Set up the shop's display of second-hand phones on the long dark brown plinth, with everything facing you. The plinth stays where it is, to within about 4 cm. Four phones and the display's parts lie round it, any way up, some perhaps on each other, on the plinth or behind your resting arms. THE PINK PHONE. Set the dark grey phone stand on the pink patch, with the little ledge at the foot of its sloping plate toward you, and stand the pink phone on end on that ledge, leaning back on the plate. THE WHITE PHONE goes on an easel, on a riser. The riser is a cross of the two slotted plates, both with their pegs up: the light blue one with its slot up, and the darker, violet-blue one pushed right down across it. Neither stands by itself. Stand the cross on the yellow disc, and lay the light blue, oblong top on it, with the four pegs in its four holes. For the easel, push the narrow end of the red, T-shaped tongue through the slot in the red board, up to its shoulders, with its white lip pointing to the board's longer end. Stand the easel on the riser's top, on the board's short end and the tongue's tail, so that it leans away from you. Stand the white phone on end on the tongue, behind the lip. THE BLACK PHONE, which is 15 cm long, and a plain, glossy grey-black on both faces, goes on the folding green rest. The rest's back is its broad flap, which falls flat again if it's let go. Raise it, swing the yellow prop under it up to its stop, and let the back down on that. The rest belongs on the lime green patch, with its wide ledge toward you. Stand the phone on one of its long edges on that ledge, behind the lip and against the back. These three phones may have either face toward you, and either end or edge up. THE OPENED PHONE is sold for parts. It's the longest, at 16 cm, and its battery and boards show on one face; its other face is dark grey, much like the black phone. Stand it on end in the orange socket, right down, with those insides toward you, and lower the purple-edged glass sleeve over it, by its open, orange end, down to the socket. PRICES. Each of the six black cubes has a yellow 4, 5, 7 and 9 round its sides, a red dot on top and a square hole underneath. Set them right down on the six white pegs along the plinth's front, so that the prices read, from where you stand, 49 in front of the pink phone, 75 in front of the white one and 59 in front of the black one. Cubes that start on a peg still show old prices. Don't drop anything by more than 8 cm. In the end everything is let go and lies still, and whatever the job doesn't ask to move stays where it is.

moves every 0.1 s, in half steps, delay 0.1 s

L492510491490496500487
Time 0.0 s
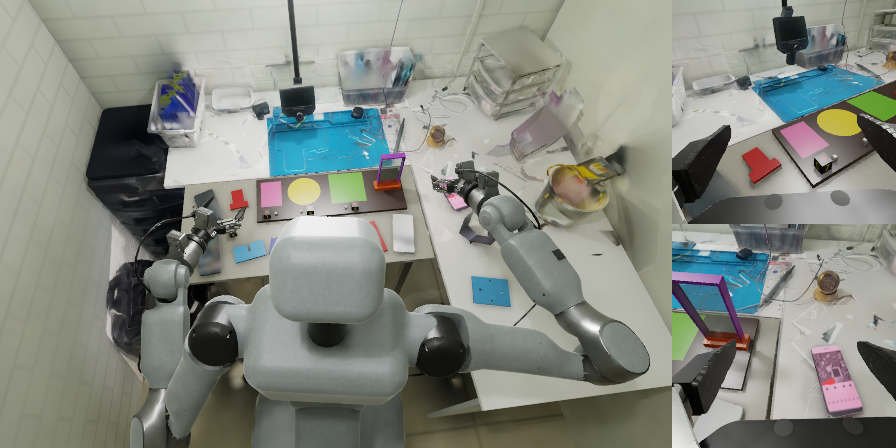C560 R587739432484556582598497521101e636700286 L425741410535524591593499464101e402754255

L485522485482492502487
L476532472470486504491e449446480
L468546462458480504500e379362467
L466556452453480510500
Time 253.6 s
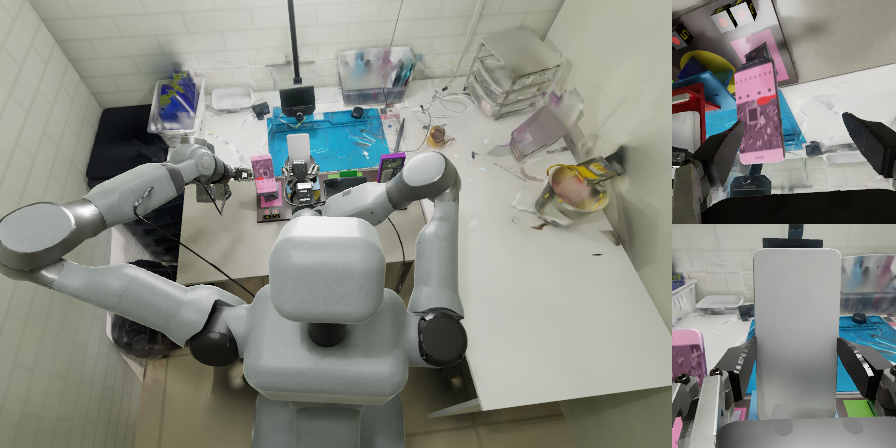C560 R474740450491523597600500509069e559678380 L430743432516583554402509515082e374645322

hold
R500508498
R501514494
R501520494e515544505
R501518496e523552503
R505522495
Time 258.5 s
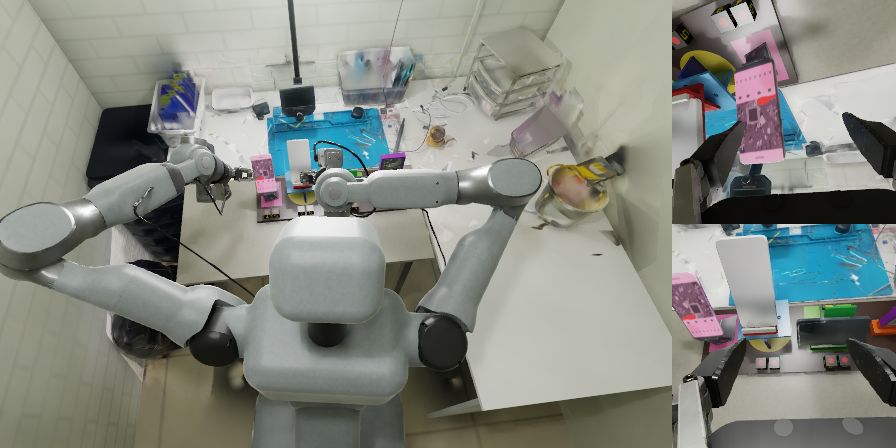C560 R492727421490574567599505509087e591664365 L430743432516583554402509515082e374645322

hold
hold
hold
hold
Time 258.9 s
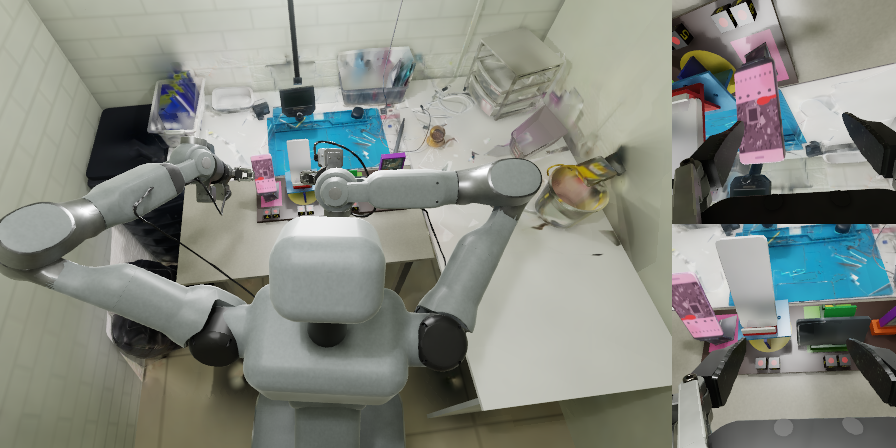C560 R492727421490574567599505508087e591664365 L430743432516583554402509515082e374645322

hold
hold
hold
hold
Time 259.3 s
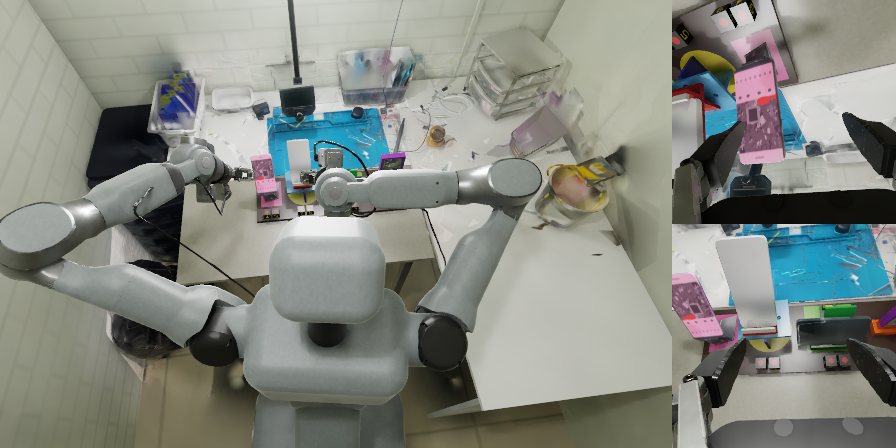C560 R492727421490574567599505508087e591664365 L430743432516583554402509515082e374645322

done
